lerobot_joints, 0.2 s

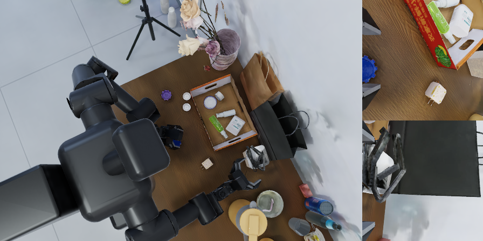R joints 21 -9 1 -107 -8 9 5, 456 -232 163, 95 14 -26, 14 -99 0, 107. L joints 6 43 -58 -126 41 40 37, 210 41 59, 49 -36 -79, -61 -79 -2, 77. Camera 183 -98 1488, 5 15 -99, 90 -43 -2
{"right_j1.pos": 21.2, "right_j2.pos": -9.4, "right_j3.pos": 0.7, "right_j4.pos": -106.8, "right_j5.pos": -7.8, "right_j6.pos": 9.0, "right_j7.pos": 5.0, "right_grip.pos": 100, "left_j1.pos": 6.4, "left_j2.pos": 43.4, "left_j3.pos": -58.4, "left_j4.pos": -125.7, "left_j5.pos": 41.2, "left_j6.pos": 39.7, "left_j7.pos": 37.1, "left_grip.pos": 72}

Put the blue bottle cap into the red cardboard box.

{"right_j1.pos": 21.2, "right_j2.pos": -9.4, "right_j3.pos": 0.7, "right_j4.pos": -106.8, "right_j5.pos": -7.8, "right_j6.pos": 9.0, "right_j7.pos": 5.0, "right_grip.pos": 99, "left_j1.pos": 6.8, "left_j2.pos": 43.4, "left_j3.pos": -59.7, "left_j4.pos": -124.3, "left_j5.pos": 39.8, "left_j6.pos": 38.1, "left_j7.pos": 35.7, "left_grip.pos": 73}
